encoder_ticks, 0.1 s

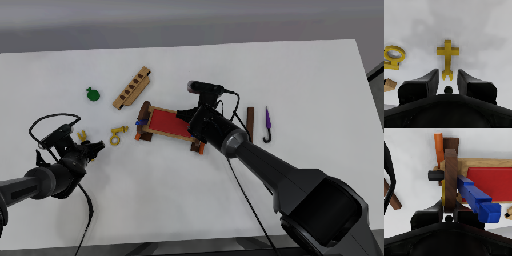R joints 34 135 -97 -21 44 65, 430 -21 95, 38 -4 -92, 22 98 5, 14. L joints -6 116 -38 -55 -22 26, 359 339 49, 48 24 -85, -45 89 -1, 28. Camera 177 18 774, 31 -1 -95, -3 -100 0
2430,3584,941,1808,2550,2782,14,1983,3373,1611,1419,1798,2348,28

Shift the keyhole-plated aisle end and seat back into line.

2432,3569,966,1801,2572,2780,0,1983,3373,1611,1419,1798,2348,28
